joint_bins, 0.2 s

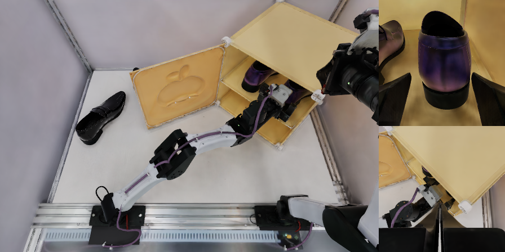R joints 4 72 124 -74 0 0, 255 -285 479, 93 7 -37, 8 -100 1, 0. L joints -61 149 125 32 -13 3, 389 -319 212, 66 -74 14, -75 -66 -2, 85. Camera -114 16 859, 51 3 -86, 1 -100 -3

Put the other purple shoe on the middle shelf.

128 128 128 128 128 128 0 128 128 129 128 128 128 254
